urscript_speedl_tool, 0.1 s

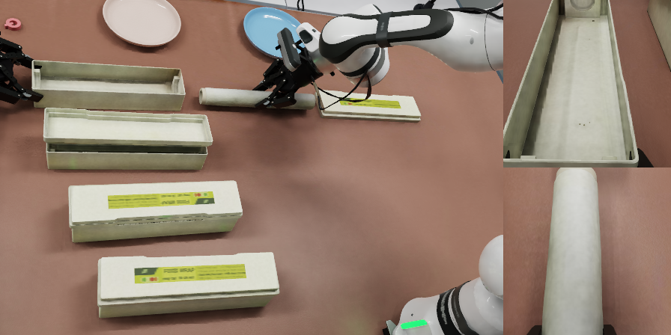R 306 861 784, -53 84 -12, -19 2 98, 42. L -195 860 692, 84 50 20, 23 0 -97, 81. Camera 892, 27 80 53, 95 -32 0

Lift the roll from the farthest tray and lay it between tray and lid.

speedl(in_tool([0.000, -0.005, 0.005, 0.02, -0.02, 0.03]), a=5) # right
rq_move(247) # right
speedl(in_tool([0.000, 0.000, 0.000, 0.00, 0.00, 0.00]), a=5) # left
rq_move(140) # left
